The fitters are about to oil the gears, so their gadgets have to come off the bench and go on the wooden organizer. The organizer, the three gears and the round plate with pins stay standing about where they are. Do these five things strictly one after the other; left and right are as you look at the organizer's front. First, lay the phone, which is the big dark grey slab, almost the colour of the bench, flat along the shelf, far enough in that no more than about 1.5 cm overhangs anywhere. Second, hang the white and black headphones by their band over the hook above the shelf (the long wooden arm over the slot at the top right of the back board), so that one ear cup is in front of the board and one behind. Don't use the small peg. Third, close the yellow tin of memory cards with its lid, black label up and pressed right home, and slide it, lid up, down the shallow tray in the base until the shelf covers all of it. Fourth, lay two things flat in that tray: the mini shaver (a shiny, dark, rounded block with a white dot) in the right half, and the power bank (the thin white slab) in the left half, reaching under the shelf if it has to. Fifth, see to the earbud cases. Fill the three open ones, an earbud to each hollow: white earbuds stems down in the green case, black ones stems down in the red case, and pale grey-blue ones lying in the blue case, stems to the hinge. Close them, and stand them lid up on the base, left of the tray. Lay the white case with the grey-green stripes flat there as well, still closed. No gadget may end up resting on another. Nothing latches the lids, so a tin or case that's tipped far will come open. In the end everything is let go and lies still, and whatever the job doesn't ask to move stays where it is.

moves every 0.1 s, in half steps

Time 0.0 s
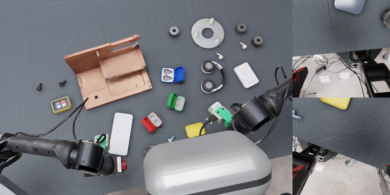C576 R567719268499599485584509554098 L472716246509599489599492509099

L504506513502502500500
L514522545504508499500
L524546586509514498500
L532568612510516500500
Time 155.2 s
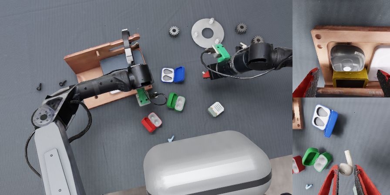C576 R554730325457590504588541522017 L493741326491596525405499469068

R446554431417562521490
R443546436415566518490
R443538444416566514490
R447534455417564511490
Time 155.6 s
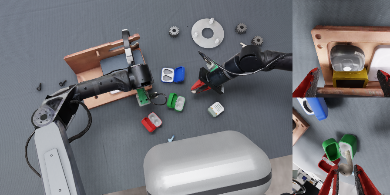C576 R544737314441577477576544452017 L493741326491596525405499469068

R450528466421558507490
R456524475430552503490
R462520485443544501490
R473516491459532502490
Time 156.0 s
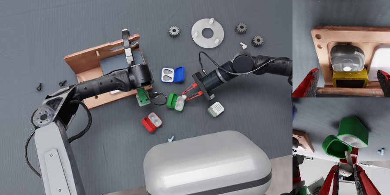C576 R536740310429563467551513415017 L493741326491596525405499469068

R485512495475520501490
R492508498490508500490
R496506499
hold
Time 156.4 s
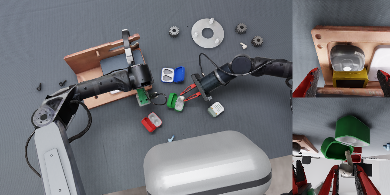C576 R535741309427560467546507411017 L493741326491596525405499469068

hold
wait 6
R498506500
R499512496502500498490
R497514493503500496490
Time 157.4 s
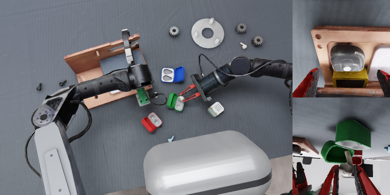C576 R534743310427561468545507411017 L493741326491596525405499469068

R499514494503500496490
R499514496
R498516498
R500514500
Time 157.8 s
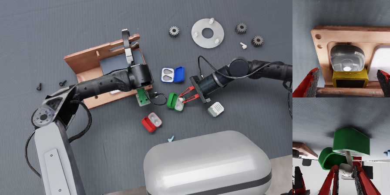C576 R534745309428562468546507411017 L493741326491596525405499469068

R500512500
R500506500
hold
hold
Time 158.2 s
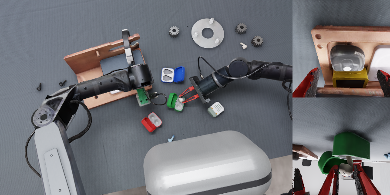C576 R534747309428562468546507411017 L493741326491596525405499469068

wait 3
R500500500500500500514
R500500500500500500509
R500500500500500500507
hold
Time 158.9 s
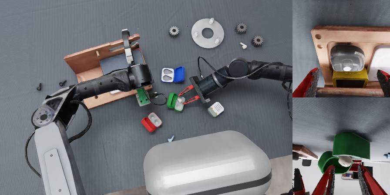C576 R534747309428562468546507411026 L493741326491596525405499469068

hold
hold
R509482504
R520466510
R535442519
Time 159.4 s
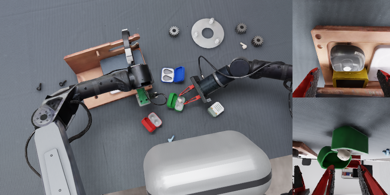C576 R535743309428561467546506411026 L493741326491596525405499469068

R549424534504500499500
R537446528
R519474518
R507492503
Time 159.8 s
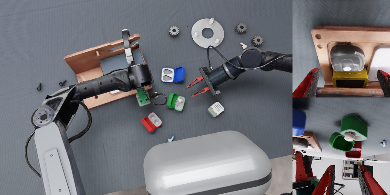C576 R541735314428562469545509411026 L493741326491596525405499469068

R503498496
R501498496
R503498496
hold
hold
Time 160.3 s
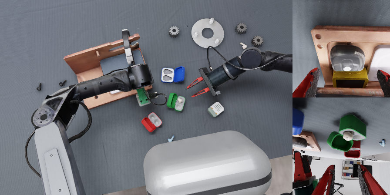C576 R541735313428562469546508411026 L493741326491596525405499469068

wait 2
R504502503502498498500
R513510515515494499500
R529522532529490497500
R546532547542486494500
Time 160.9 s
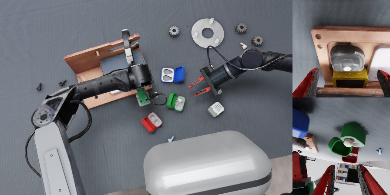C576 R544738315431567472552520417026 L493741326491596525405499469068

R561540563553482490500
R575540575562476485500
R588538584567470480500
R598534592570466477500
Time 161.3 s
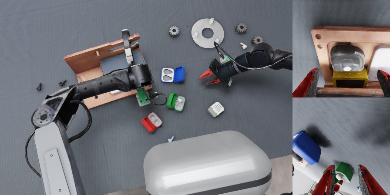C576 R558746329442581492571545447026 L493741326491596525405499469068

R608528596570464473500
R616520597569462468500
R618510596566462464500
R619502592560462461500
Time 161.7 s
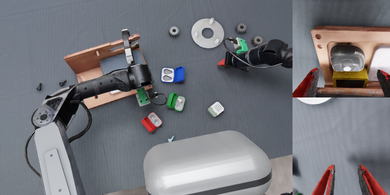C576 R579751347461590519591541496026 L493741326491596525405499469068

R612494585555462460500
R606488575546468460500
R594484565540472463500
R577482553530478469500
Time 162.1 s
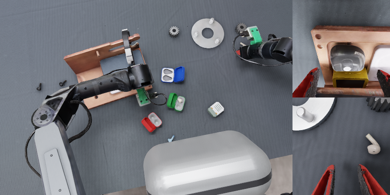C576 R598749361477589540595511529026 L493741326491596525405499469068

R560484540523484476500
R538488526515492485500
R520492512505498493500
R509496506
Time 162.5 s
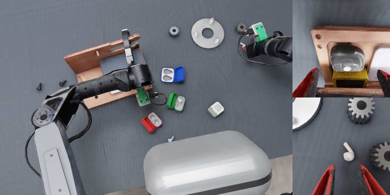C576 R604748365483587546594500535026 L493741326491596525405499469068

R505496507
R503496505
R503498505
R501498504
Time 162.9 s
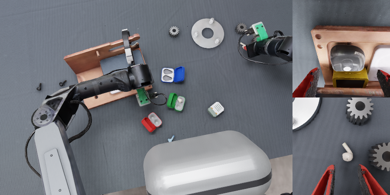C576 R604748365483587546594500535026 L493741326491596525405499469068

R501498504
hold
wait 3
R498510502
R495522503500502502500
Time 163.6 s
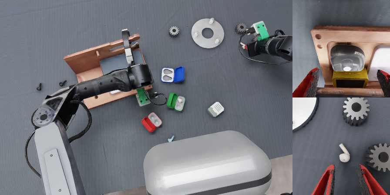C576 R605748366484587547594499533026 L493741326491596525405499469068

R495528503500504502500
R491530502500504502500
R492528500
R492524500
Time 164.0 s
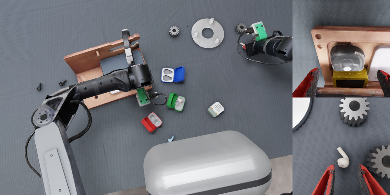C576 R605751367484587548595500531026 L493741326491596525405499469068

R492524500
R491524502
R492524500
R492522500
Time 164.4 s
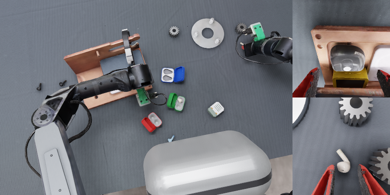C576 R605755368484587548595500530026 L493741326491596525405499469068

R492516498
R494510497
R494506497
R496506497
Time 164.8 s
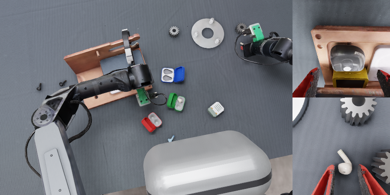C576 R604756368484587547595501531026 L493741326491596525405499469068

R496504497
R496502499
R498502500500500498474
R498502500500500498474
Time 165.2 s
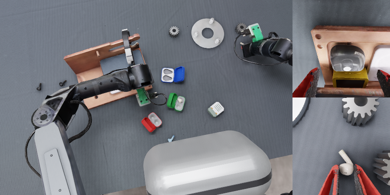C576 R604756369484586548595500531016 L493741326491596525405499469068

R498500498500500500485
R500500498498500500485
R500502498498500500485
R500482500
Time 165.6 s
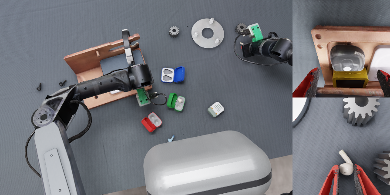C576 R604756368484587547595500532016 L493741326491596525405499469068

R500464500
R491444492
R488428490
R495448495
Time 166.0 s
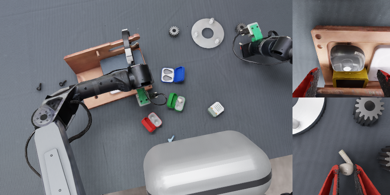C576 R601750365484588545595500532016 L493741326491596525405499469068

R503472505
R509490506
R507492503
R507492503
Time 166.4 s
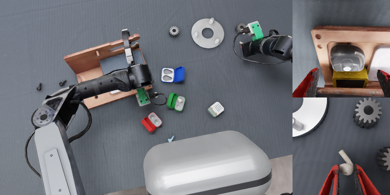C576 R600747365484587546595500532016 L493741326491596525405499469068

R507492503
R506494503
R502496502
hold
